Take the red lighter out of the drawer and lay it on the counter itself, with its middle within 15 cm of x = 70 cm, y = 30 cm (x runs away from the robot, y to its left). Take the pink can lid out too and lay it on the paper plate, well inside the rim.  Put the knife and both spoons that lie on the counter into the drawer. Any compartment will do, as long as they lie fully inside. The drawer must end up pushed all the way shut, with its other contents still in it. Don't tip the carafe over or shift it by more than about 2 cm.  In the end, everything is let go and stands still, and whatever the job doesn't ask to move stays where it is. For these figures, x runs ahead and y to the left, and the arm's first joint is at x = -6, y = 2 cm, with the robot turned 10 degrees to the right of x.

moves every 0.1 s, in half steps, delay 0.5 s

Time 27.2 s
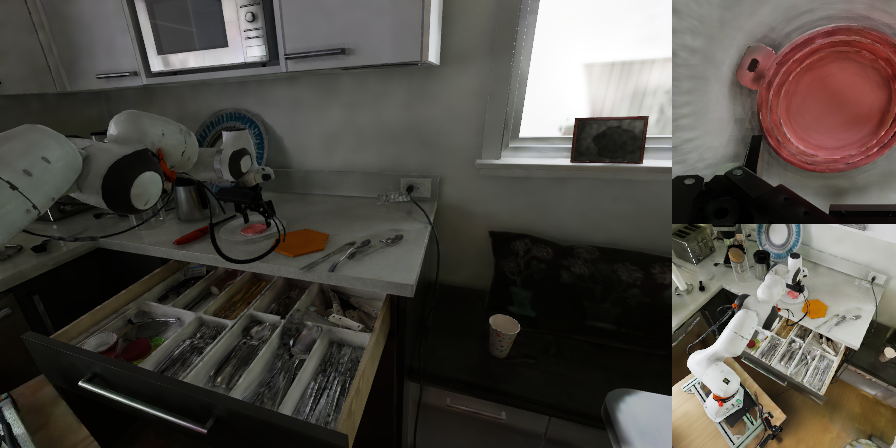C523 R429613515502598518408494539089e397531387

R507458493493500503500e485552516
R524466482493502503494
R537476472496504501494e516478489
R564482447496506501491
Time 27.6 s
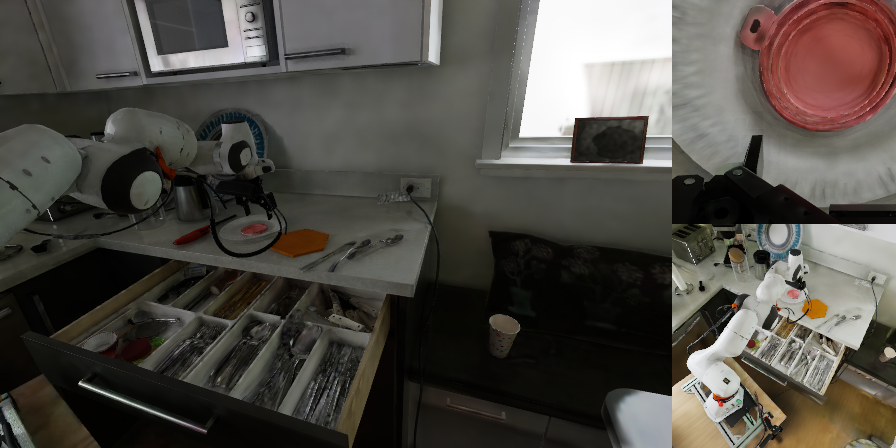C523 R430605517503598521408494539089e396532388

R583484421496506501495
R603482390494506501488
R613482368491508503492
R614482350489508502485
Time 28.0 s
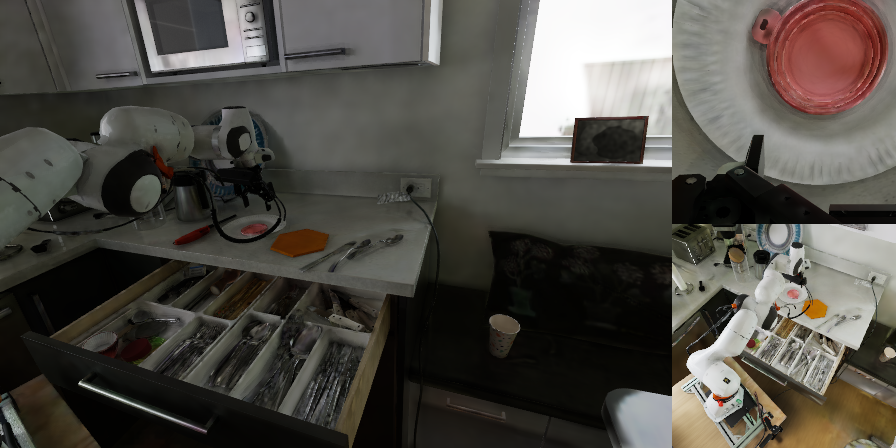C523 R431598515502599517409495540083e397532387

R609484345489508502492
R603488346490508500485
R599490347490508500493
R598492349490508500486
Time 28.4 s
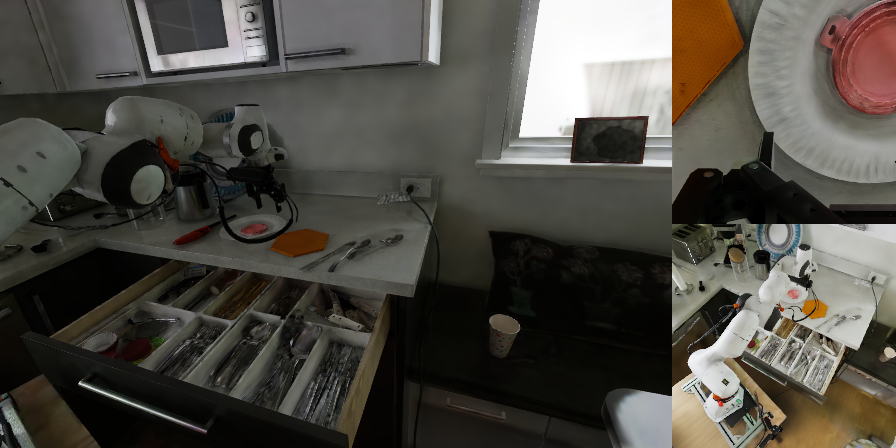C523 R447597506501599515410495544070e403525382

R600490351492510501493
R601490354492510501485
R601490354492510501492
R596490361492508501486
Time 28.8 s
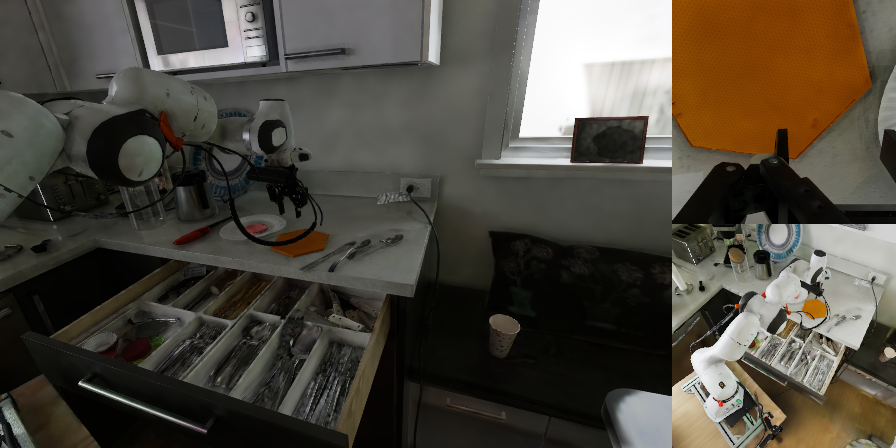C523 R464595488500599510412496548057e410515374

R589490366492508501493
R572490383492506501490
R559490399492506501500
R536492425494504501494
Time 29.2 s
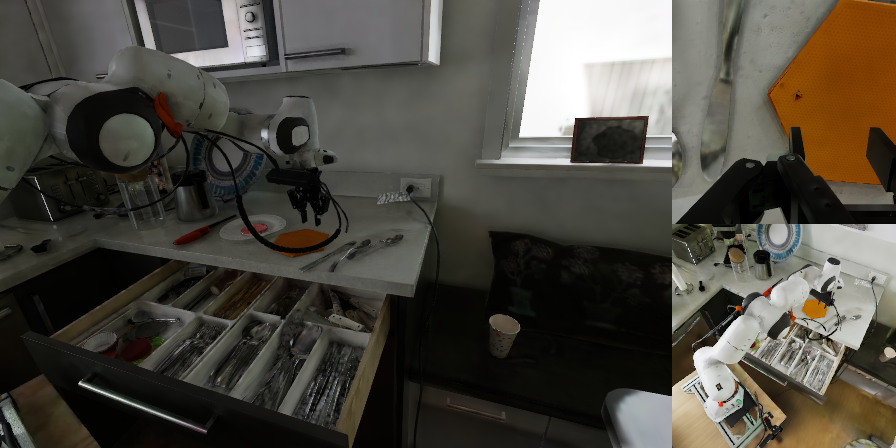C523 R485595466500600505415497553038e416509365

R520492445
R502492466
R494492477
R489492482
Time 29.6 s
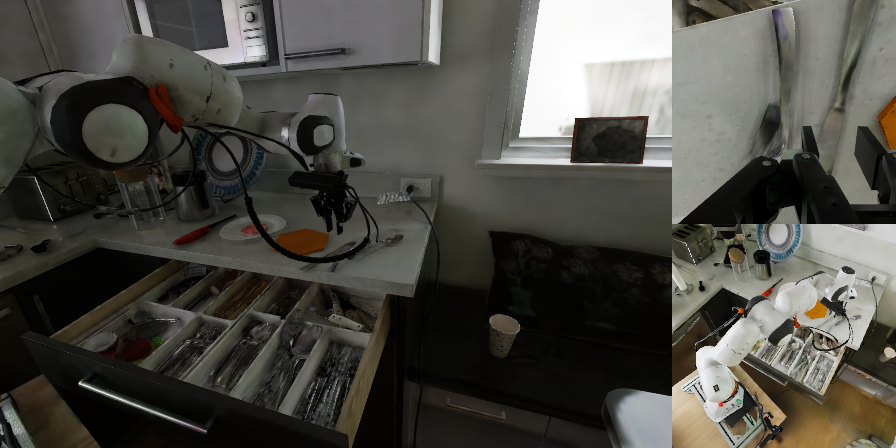C523 R501594449500600502418499557026e421507359

R487492483
R487492483
R489492484
R489492484
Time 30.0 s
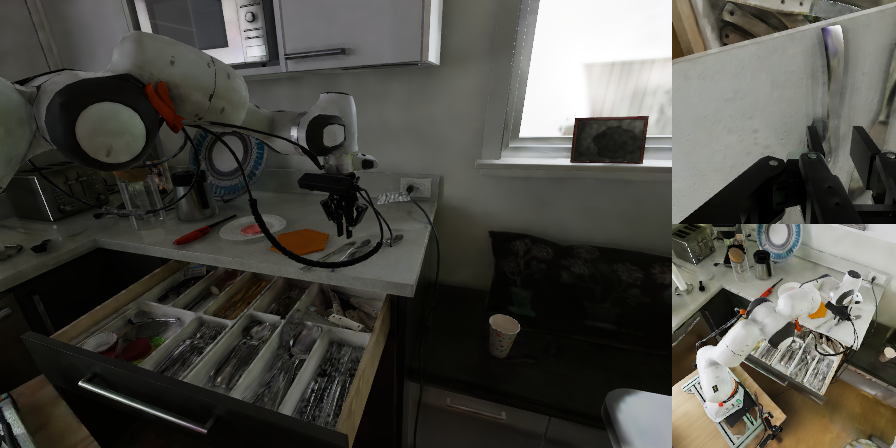C523 R504594444500600501418500558025e422506357

R490496486
R492500488
R495504495
R498506500
R501504504
R505504507
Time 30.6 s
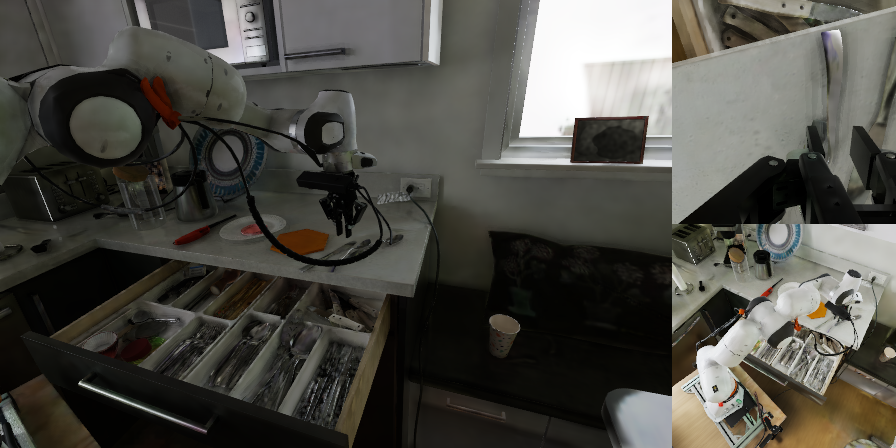C523 R503593443500600500418500557025e421505356

R506502509
R506500509
R505502507
R503502507
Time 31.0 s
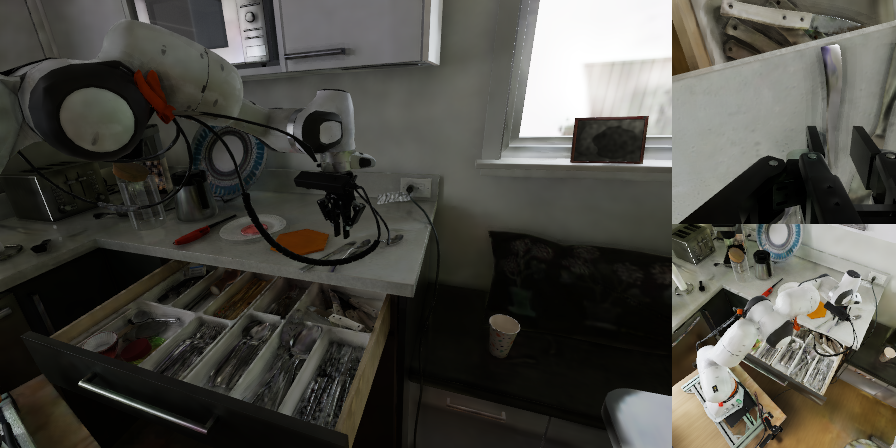C523 R502593441499600499418500557025e421503355

R503502505
R501502504
R501502504
R504502503
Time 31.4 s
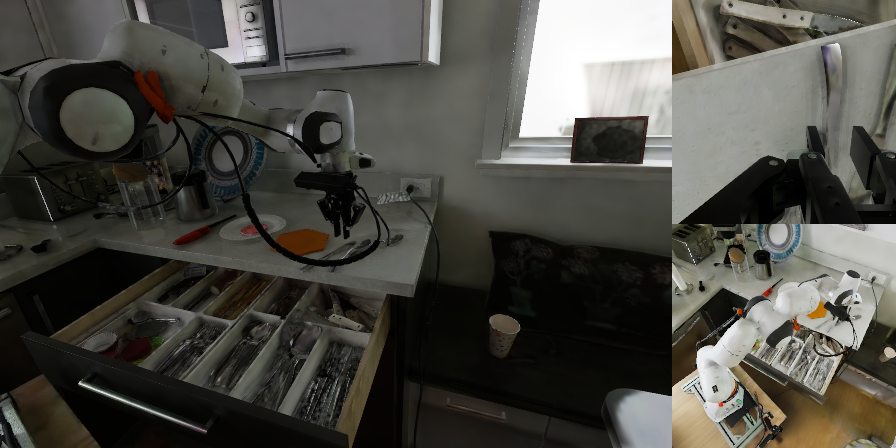C523 R503593441500600500418500557025e421503355

R504516511502498500500
R505530519504496499500
R506556534507492495500
R506578544509488494500
R506582536507490493500
R506580523503492494500
R504562511501494496500
R505548505499496496500
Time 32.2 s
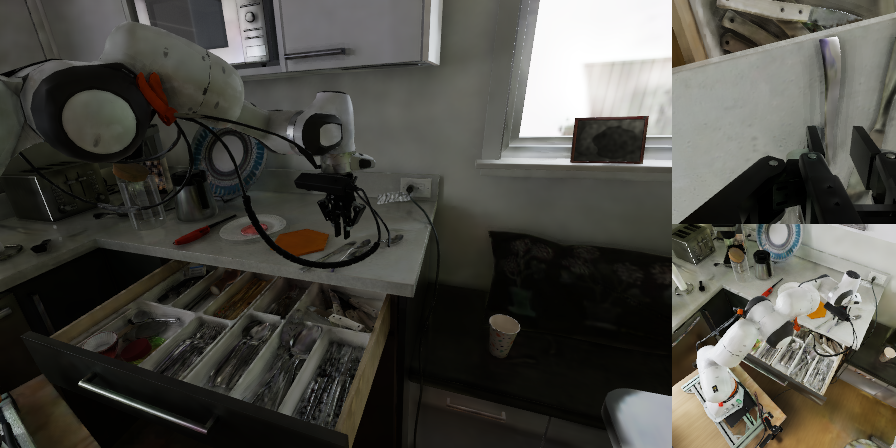C523 R503595444501600502418499557025e422505356

R506536501497496495500
R504530499497496495500
R504520499497496495500
R505512497495496495500
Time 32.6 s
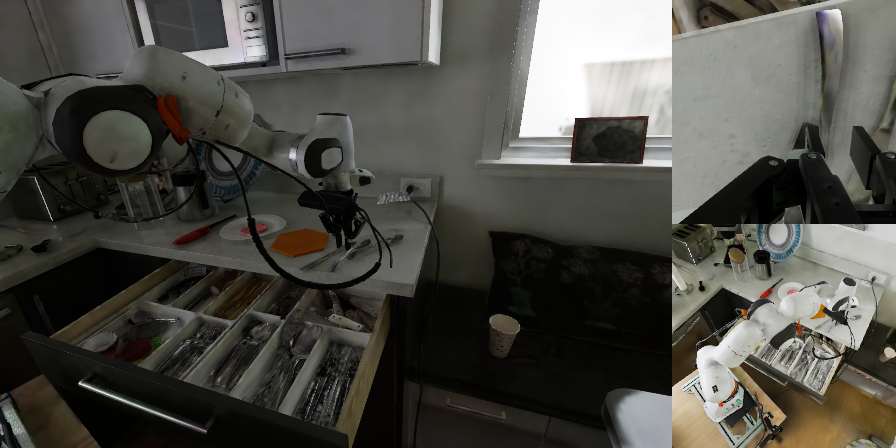C523 R503607448501600507416498554025e424509358

R505506497495496495500
R505504497495496495500
R505504497495496495476
R505504497495496495476
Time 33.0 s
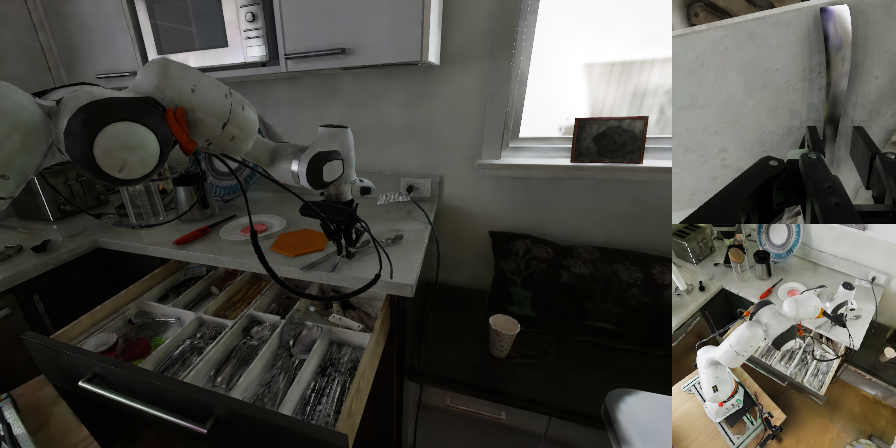C523 R503612449501600508416497554025e425511358

R504504499497498495478
R502504498496498497488
R502504498498500498492
R503504496498500500492
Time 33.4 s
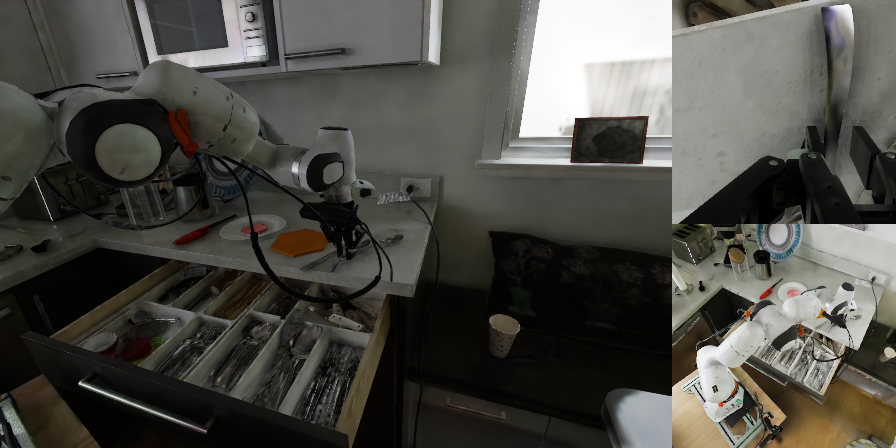C523 R504612449502600507416498554022e425512359

R503504496500500500492
R503504496
R503504496
R500504498
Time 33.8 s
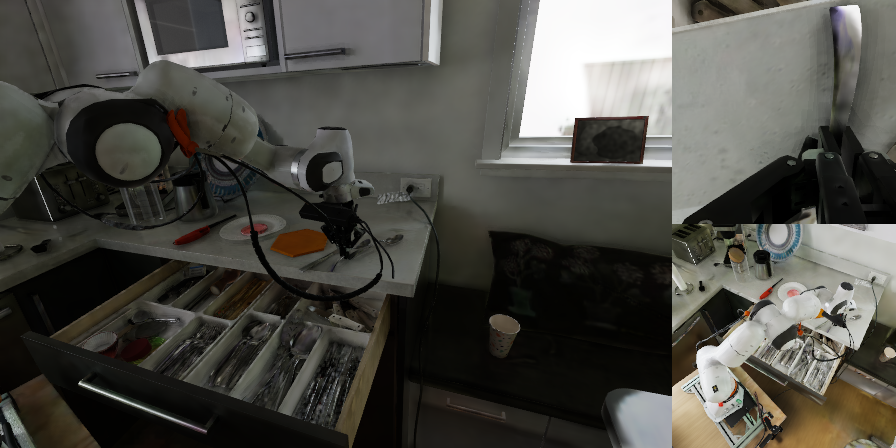C523 R504612449503600506415500553009e424512359

hold
hold
hold
hold
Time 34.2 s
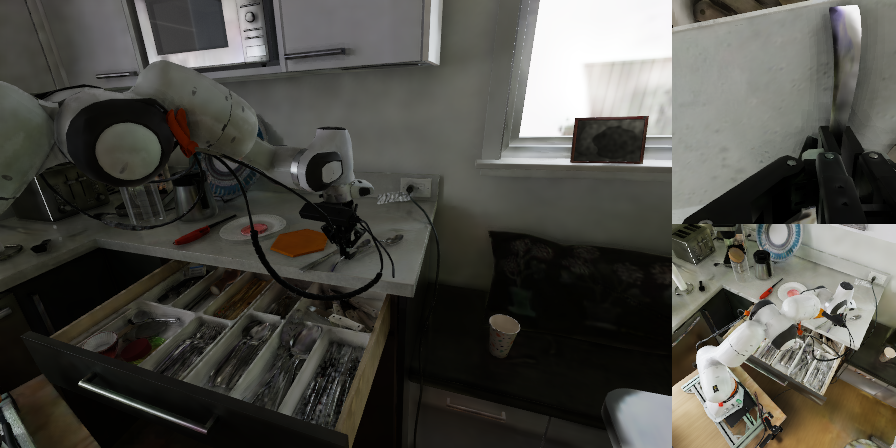C523 R504612449504600506415500553009e424512359

hold
R498486500
R498468500
R487440492
R477412484
R448402460500498502492
R416402438501496506492
R378426411501494508492
R353448390503492509492
R335466375503490509492
R323476363503490507492
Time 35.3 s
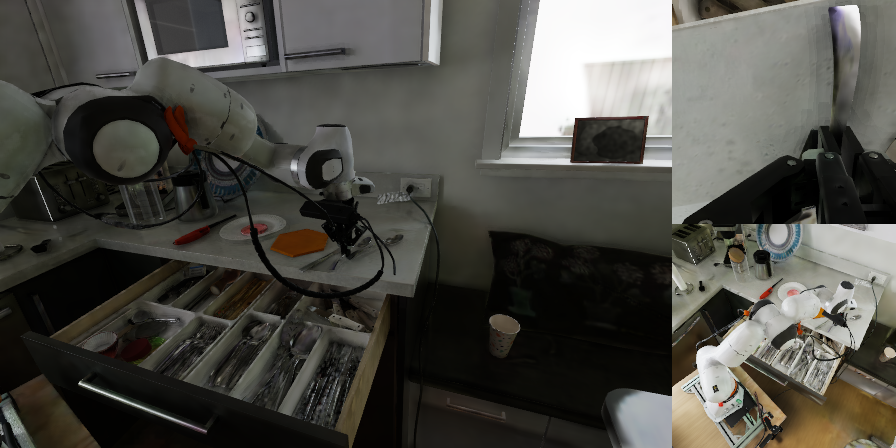C523 R504608449505600506415501553009e423508357

R320478358503490507492
R321478356503492505492
R324488357504492503492
R330500360502492500492
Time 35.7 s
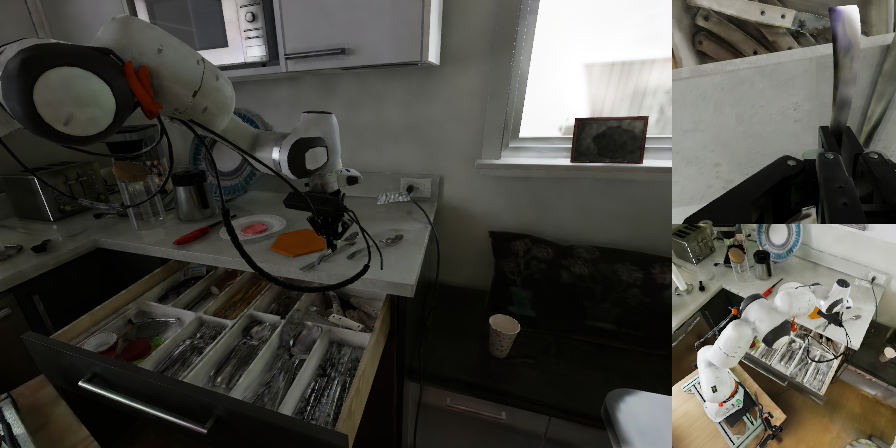C523 R490603439501600507413497549009e416494349

R341526366502492500492
R352550374504490501492
R371580390504490501492
R390602401504490501492
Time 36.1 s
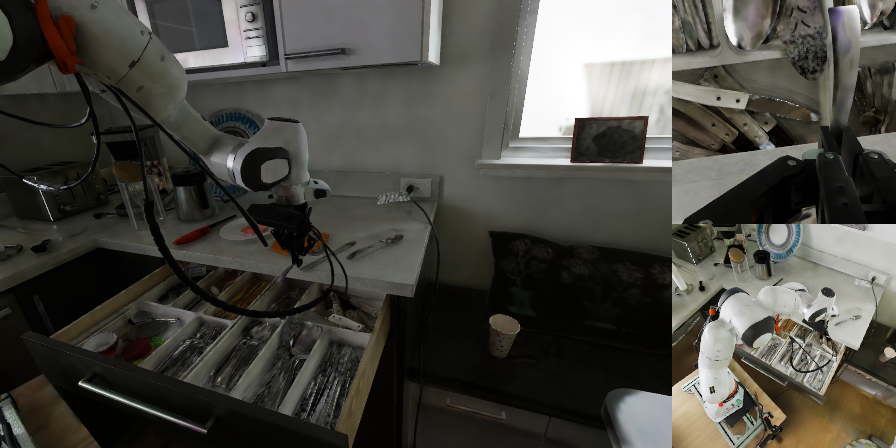C523 R468604422495599509411491545009e403480339

R409616419504492501492
R421622433504492503492
R443616457504494503492
R460608476504496503492
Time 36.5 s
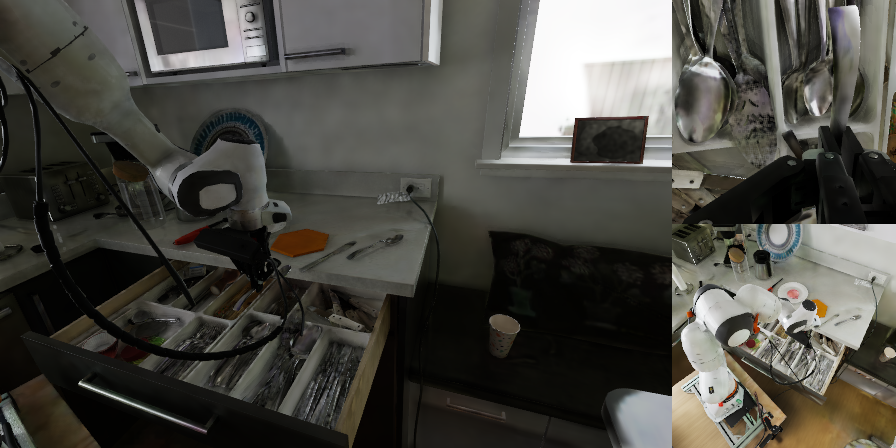C523 R446613406491599510409488540009e392474334

R481590495
R493574505
R503556509
R508542514
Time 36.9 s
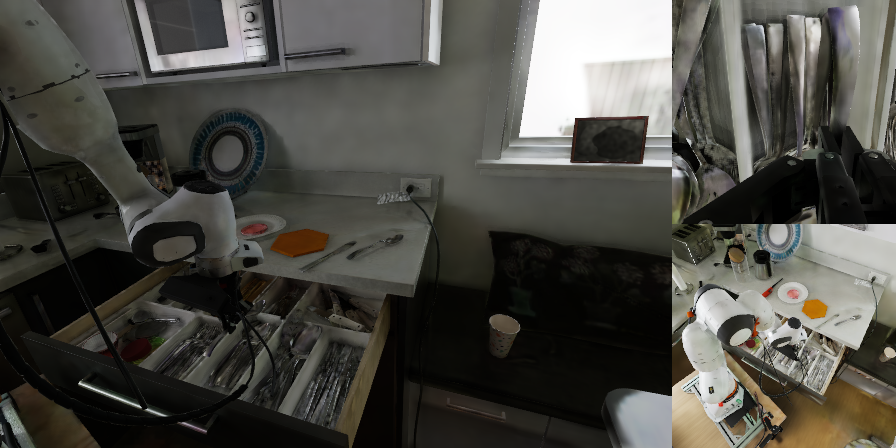C523 R433632393490599510408487536009e395475336

R509524516
R510512514
R510504512
R510500510
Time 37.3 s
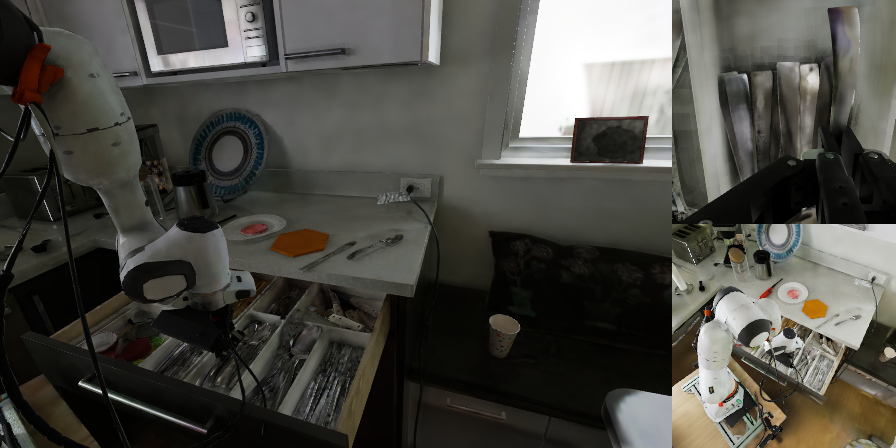C523 R429643390489599511408486536009e404481340

R508498510500500500520
R505496507500500500520
R501498504500500500520
R496498501500500502511
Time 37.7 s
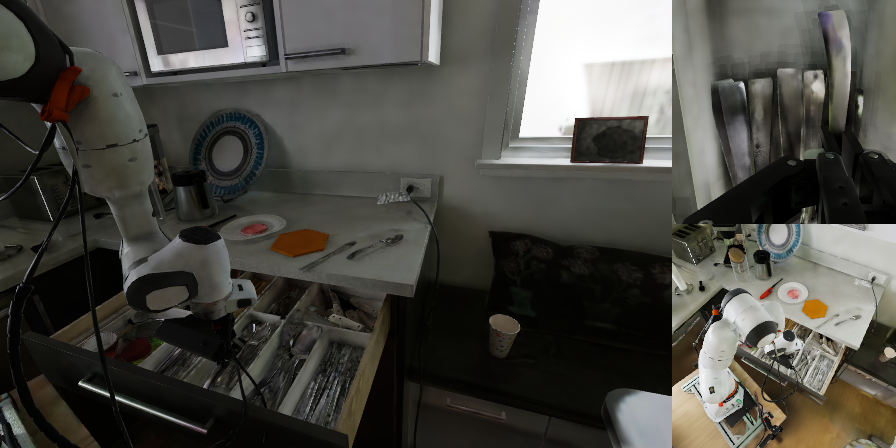C523 R429648391489599511407486535009e409484343

R494498499
R494498499
R494498499
R494498499
